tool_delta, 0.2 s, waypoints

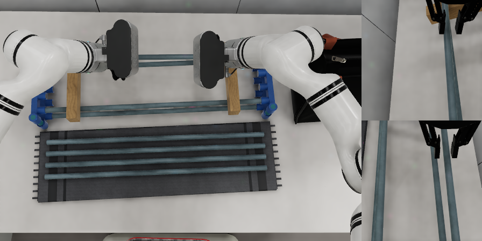R 64 822 365, -38 86 34, -2 -38 93, 20. L -96 822 354, 36 87 35, 1 37 -93, 21. Camera 981, 2 97 25, 100 -2 0

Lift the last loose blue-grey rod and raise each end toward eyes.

R500500500500500500499 L501491504500501500499
